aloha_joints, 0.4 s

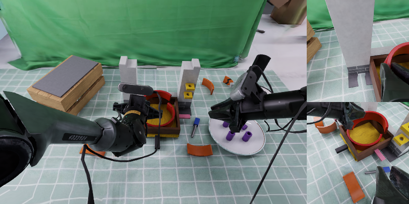R joints -2 92 -47 65 41 -109, 341 -150 134, 39 67 -63, 86 -51 -1, 15. L joints -46 113 -54 -58 -43 37, 422 57 83, 90 -8 -42, -12 -99 -7, 8. Camera 12 29 517, 69 -2 -73, 1 -100 3
[-0.807, 1.968, -0.939, -1.020, -0.748, 0.648, 0.08, -0.041, 1.607, -0.826, 1.143, 0.710, -1.895, 0.15]

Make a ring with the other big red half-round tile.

[-0.840, 1.978, -0.950, -1.134, -0.797, 0.695, 0.00, -0.041, 1.607, -0.826, 1.143, 0.710, -1.895, 0.15]
